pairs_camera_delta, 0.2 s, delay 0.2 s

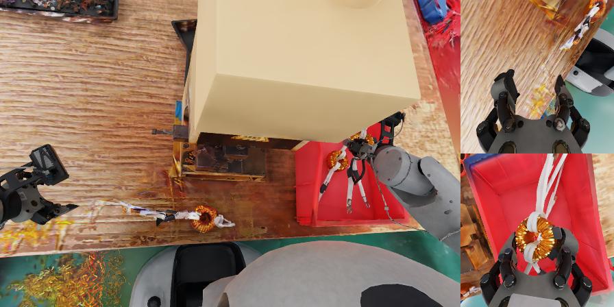R 368 -23 858, -2 -27 96, 95 30 11, 77. L -360 81 643, 30 -8 95, 57 82 -11, 74. Camera 880, 22 -26 -94

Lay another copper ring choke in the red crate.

R: position x=-12 y=+0 z=-5 rotation rx=+1.3 ry=-0.3 rz=+0.9 grip=-41 | L: position x=+0 y=+0 z=+0 rotation rx=+0.0 ry=-0.1 rz=+0.1 grip=+1
